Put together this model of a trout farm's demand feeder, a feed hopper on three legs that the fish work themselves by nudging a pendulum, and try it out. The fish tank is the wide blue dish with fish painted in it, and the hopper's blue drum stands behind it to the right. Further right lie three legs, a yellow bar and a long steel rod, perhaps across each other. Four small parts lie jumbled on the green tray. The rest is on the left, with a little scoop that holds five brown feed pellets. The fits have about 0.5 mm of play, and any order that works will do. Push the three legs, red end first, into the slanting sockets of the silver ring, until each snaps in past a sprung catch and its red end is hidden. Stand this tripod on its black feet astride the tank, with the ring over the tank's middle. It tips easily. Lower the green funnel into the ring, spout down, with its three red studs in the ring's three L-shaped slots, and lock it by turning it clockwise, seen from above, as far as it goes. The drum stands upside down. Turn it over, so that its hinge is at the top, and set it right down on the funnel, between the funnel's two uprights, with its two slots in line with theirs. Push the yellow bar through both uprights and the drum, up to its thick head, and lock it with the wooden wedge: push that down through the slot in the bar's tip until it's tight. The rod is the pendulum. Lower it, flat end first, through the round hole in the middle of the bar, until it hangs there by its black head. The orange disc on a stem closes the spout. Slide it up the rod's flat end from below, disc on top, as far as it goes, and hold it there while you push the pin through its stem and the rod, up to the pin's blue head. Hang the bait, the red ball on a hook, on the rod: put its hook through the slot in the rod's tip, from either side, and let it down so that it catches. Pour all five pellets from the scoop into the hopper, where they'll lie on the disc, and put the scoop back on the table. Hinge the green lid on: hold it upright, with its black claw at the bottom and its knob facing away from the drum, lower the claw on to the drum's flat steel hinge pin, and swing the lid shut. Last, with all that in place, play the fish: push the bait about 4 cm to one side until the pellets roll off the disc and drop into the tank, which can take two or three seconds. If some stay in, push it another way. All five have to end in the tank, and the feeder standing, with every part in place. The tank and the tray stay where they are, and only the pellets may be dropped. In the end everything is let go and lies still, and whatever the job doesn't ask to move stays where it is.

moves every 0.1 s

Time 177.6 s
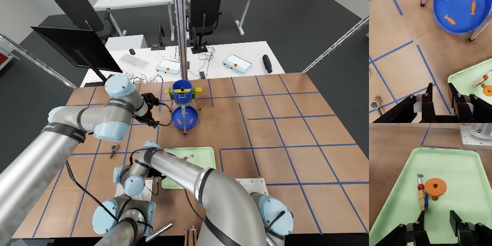C567 R468693251572568513518500402044 L444641304500600500592500461029

R500501498
hold
hold
hold
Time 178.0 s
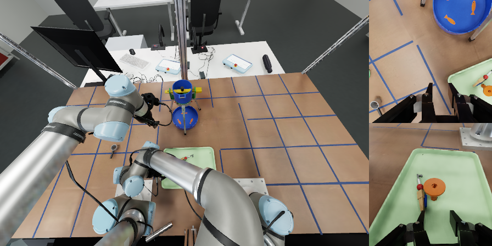C567 R468693251573567513519500402044 L444641304500600500592500461029

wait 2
R502502500
R505504500
R511510499
R516515498500499500500
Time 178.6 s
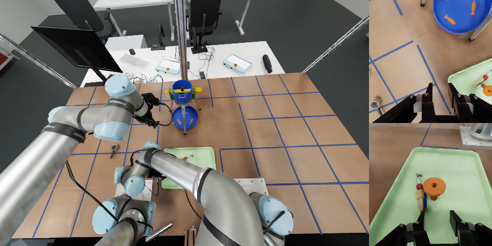C567 R469695251573568513518500402044 L444641304500600500592500461029

R520520498
R523523498
R522522499
R519520500
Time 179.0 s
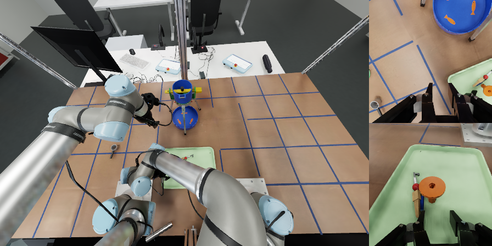C567 R474699250572568514519500402044 L444641304500600500592500461029

R514515503
R510511506
R505506510
R502503513
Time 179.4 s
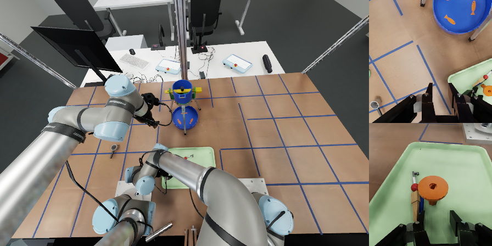C567 R477703251572568514519500402044 L444641304500600500592500461029

R500501516
R500501518
R499501519
R499500519
